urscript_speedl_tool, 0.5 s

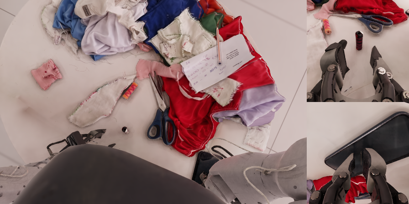R 180 1097 -38, 0 100 0, -78 0 -62, 13. L -138 1056 78, 82 22 53, 54 -1 -84, 37. Camera 1118, 0 98 18, 100 0 0

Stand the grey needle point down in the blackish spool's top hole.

speedl(in_tool([-0.002, 0.000, -0.006, 0.00, 0.00, 0.00]), a=5) # right
rq_move(228) # right
speedl(in_tool([0.000, 0.000, 0.000, 0.00, 0.00, 0.00]), a=5) # left
rq_move(176) # left
